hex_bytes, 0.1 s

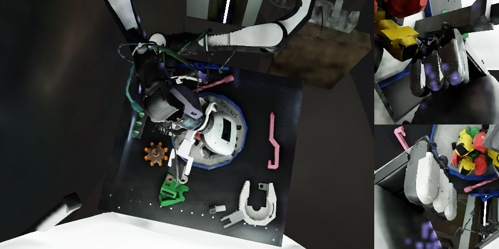R 30 1001 234, -27 92 27, -90 -34 27, 91, tips 13 132 73, 16 14 81, 16 74 8, 35 72 0, 52 73 -14. L 5 1134 303, 41 90 -17, -30 -4 -95, 26, tips 33 -94 68, 30 -41 70, 21 -72 11, 36 -69 -3, 50 -67 -14. Camera 1182, 0 97 25, 100 0 0

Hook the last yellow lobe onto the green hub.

80080080080080080000080080080080080080080080080080080080080080080080F7FB7FD7F773C7F8FFF800800800800800800800800800800800800800800800
